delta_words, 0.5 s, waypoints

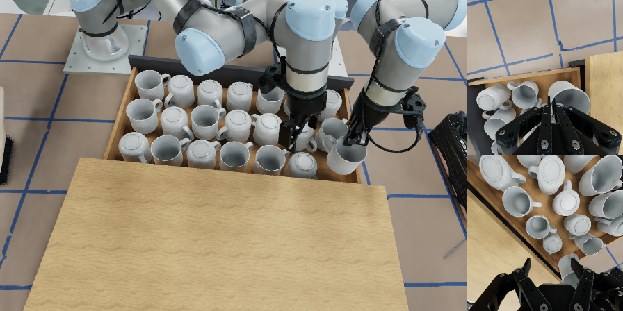R 201 590 386, 19 97 -14, 66 -2 75, 87. L 338 633 414, -1 100 -4, -20 -4 -98, 6. Camera 795, 6 87 49, 100 -7 0

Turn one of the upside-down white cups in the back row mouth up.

R right 13 down 30 tipnear 7 ccw 12 tipright 10 open 1 L left 1 down 32 tipaway 0 close 6
